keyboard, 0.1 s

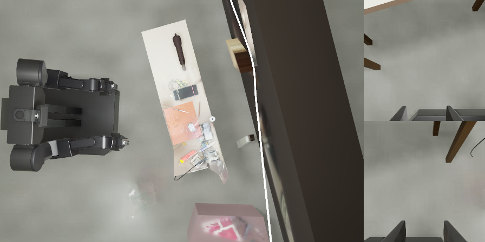R -288 1850 -125, 57 82 -3, -4 -1 -100, 31. L -346 1834 193, 58 81 -3, -5 0 -100, 31. Base. Camera 2005, 3 100 0, 100 -3 0

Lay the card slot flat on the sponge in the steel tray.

B 5 0 0.0
